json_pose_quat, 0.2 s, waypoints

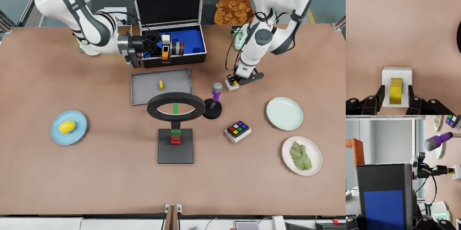R 269 -4 322, 7 100 2, 0 2 -100, 73. L 307 373 53, 0 0 -100, 32 -95 0, 42. Camera 820 19 943, -33 -1 -94, 0 100 -1
{"right": {"position": [0.269, -0.004, 0.322], "rotation": [0.712, -0.701, 0.026, -0.023], "gripper": 0.073}, "left": {"position": [0.307, 0.373, 0.053], "rotation": [0.002, 0.987, 0.161, -0.001], "gripper": 0.042}}

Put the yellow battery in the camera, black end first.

{"right": {"rotation": [0.712, -0.701, 0.027, -0.023], "gripper": 0.032}, "left": {"position": [0.306, 0.374, 0.055], "rotation": [0.002, 0.987, 0.158, 0.000], "gripper": 0.002}}
